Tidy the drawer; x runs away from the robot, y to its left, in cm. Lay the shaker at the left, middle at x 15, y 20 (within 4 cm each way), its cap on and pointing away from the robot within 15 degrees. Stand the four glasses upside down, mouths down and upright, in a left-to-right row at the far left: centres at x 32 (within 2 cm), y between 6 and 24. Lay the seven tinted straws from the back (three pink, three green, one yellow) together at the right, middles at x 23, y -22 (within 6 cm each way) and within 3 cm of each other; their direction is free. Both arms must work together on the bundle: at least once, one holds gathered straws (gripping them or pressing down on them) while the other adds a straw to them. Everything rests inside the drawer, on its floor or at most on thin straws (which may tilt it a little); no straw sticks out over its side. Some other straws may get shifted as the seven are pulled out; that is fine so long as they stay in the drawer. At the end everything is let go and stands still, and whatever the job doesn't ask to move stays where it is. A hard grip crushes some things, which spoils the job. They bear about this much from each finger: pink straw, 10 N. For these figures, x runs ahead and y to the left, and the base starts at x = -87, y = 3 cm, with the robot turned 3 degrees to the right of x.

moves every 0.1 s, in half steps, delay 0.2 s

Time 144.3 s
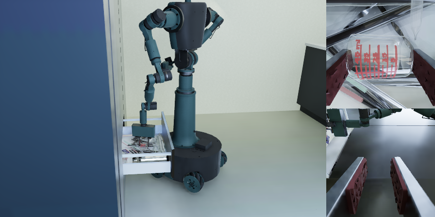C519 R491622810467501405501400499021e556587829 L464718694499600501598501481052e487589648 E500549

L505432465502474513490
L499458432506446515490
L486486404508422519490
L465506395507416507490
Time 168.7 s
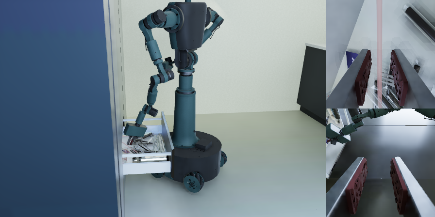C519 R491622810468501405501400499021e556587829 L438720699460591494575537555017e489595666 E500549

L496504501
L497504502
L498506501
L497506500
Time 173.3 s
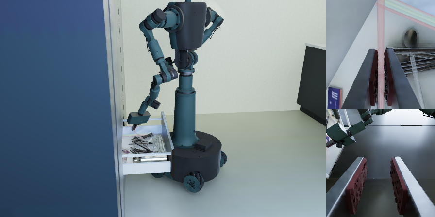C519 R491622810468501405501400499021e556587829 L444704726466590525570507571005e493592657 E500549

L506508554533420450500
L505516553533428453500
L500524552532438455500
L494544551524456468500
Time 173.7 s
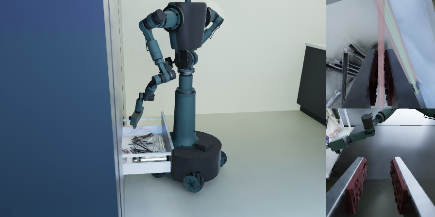C519 R491622810468501405501400499021e556587829 L446706738485593533514469594005e490595666 E500549

L492562552515474480500
L491552536507488490500
L490534527
L493520517
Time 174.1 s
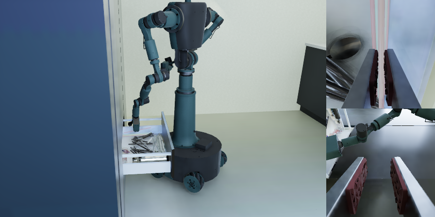C519 R491622810468501405501400499021e556587829 L445717747492590542486457589005e481597676 E500549

L495510511
L498504504
hold
hold
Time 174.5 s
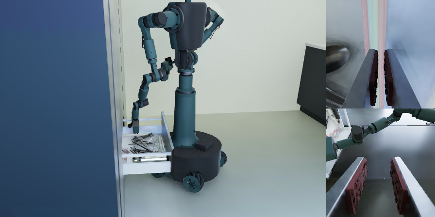C519 R491622810468501405501400499021e556587829 L445720749492590542486457589005e478597682 E500549

hold
L498500501500500500512
L500500500500500500512
L500500500500500500505
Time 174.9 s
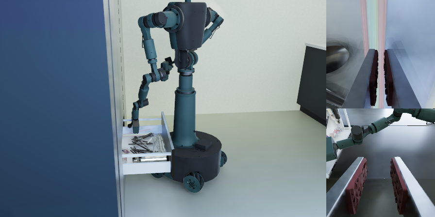C519 R491622810468501405501400499021e556587829 L444720749492590542486457589012e478597682 E500549

hold
hold
hold
L500496500
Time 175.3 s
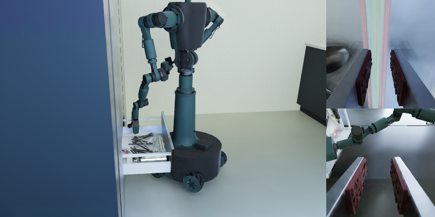C519 R491622810468501405501400499021e556587829 L444720749492590542486457589017e478597682 E500549

L500494497
L503470483501498502500
L505446472
L516426454498496511500
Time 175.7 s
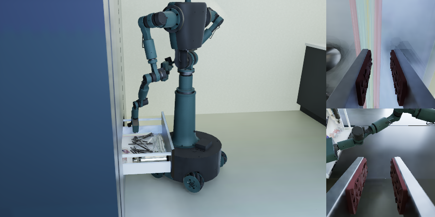C519 R491622810467501405501400499021e556587829 L444716750491589544486455588017e482596678 E500549

L521410443495494521500
L529414437494492526500
L533420442495490528500
L524440458498492521500
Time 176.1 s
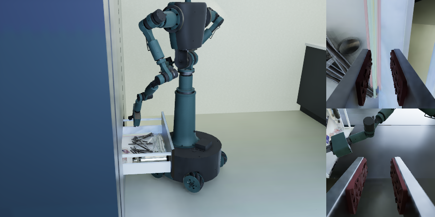C519 R491622810467501406501400499021e556587829 L446698739476588541490456589017e503592667 E500549

L520460473499494513500
L512480486499498506500
L507496495
hold
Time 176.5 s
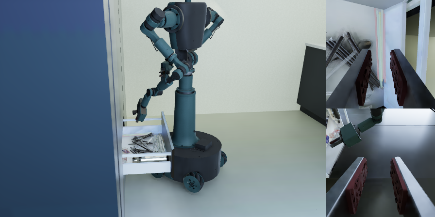C519 R491622810467501406501400499021e556587829 L450688733465585539490456589017e522585666 E500549

hold
hold
hold
hold
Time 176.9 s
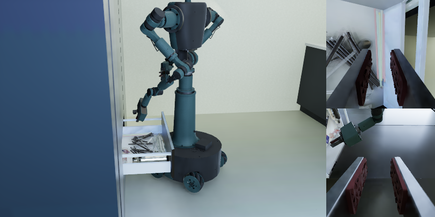C519 R491622810467501406501400499021e556587829 L450688733465585539490456589017e523585666 E500549

hold
hold
hold
hold
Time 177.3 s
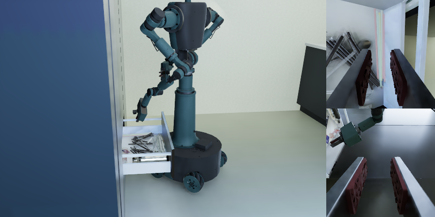C519 R491622810467501406501400499021e556587829 L450688733465585539490456589017e523585666 E500549

hold
hold
hold
hold
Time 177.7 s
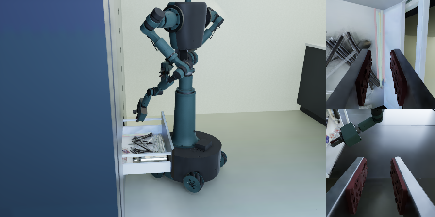C519 R491622810467501406501400499021e556587829 L450688733465585539490456589017e523585666 E500549

done
